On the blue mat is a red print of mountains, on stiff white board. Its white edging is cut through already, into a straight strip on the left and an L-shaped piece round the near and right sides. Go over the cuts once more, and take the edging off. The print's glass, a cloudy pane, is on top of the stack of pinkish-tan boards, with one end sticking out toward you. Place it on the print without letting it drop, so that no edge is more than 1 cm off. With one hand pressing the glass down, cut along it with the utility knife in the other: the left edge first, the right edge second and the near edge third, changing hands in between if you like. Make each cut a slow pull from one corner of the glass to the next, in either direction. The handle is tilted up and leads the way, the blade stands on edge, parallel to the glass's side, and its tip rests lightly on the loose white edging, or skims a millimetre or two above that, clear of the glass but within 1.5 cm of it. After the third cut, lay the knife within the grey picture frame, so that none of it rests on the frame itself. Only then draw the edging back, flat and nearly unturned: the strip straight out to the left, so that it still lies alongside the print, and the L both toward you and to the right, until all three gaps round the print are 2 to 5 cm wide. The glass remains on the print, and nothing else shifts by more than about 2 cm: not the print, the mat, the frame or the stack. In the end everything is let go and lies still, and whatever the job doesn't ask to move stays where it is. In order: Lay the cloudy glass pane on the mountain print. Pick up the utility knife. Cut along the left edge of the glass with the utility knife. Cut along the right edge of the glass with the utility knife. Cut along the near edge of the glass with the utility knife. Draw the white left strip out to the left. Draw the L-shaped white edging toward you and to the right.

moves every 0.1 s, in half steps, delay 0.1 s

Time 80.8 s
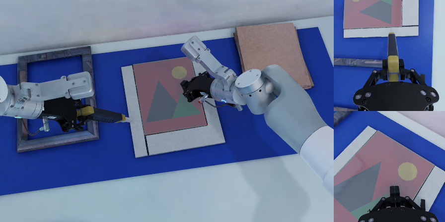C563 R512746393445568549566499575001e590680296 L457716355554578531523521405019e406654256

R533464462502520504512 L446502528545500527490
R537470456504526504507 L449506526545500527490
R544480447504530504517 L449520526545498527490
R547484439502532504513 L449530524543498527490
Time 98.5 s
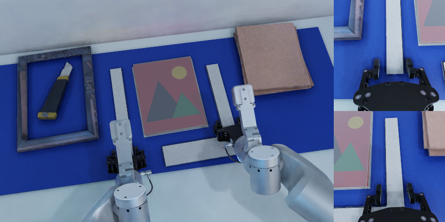C563 R540748366485567572598500520047e611702268 L476749345486568572598501519047e436714235

R522442482506492501500 L487430494508518499500e466486478
R529436479508488501500 L481426494512524497500e449476470
R537430478510486501500 L471426493512528497500
R541432475510484501500 L471428493512530499500
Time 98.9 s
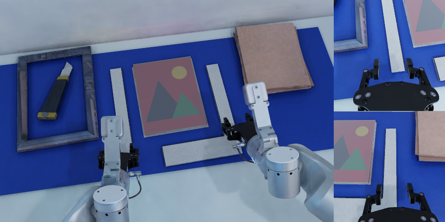C563 R544736363480564574597500526047e620698265 L473738343497565576600499505047e429710231

R537442478508486501500 L472436495512526501500
R532454482508488501500 L479448493510522501500
R516476488504494500500 L491470495506512501500
R508494497 L498484500
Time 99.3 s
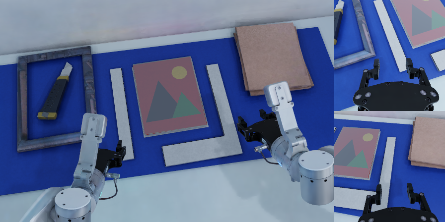C563 R550726359473559576594499535047e630691260 L468728342509561579599500488047e416700226

L508492499
L508492501
L508492501
L508492501
L506492501
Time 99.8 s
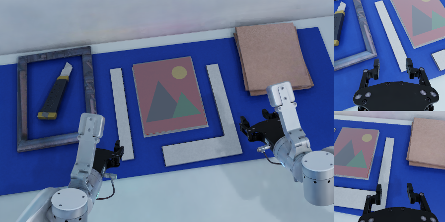C563 R551725359473559576594499535047e631690260 L467727342510560579599500488047e415699226

L504494500
L502496500
hold
hold
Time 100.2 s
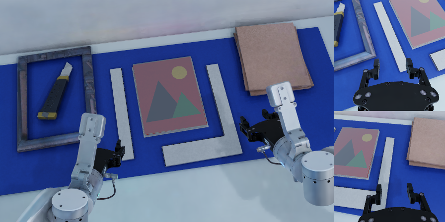C563 R551725359473559576594499535047e631690260 L468726341510560579599500487047e415699226

hold
hold
hold
hold
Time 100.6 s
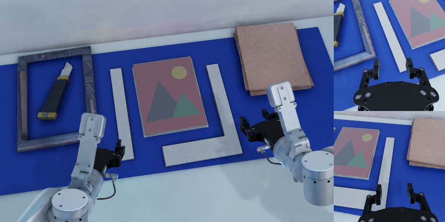C563 R551725359473559576594499535047e631690260 L468726341510560579599500487047e415699226

hold
hold
hold
hold
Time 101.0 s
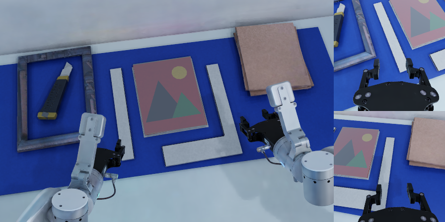C563 R551725359473559576594499535047e631690260 L468726341510560579599500487047e415699226

hold
hold
hold
hold
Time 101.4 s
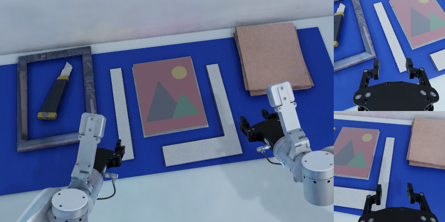C563 R551725359473559576594499535047e631690260 L468726341510560579599500487047e415699226

done
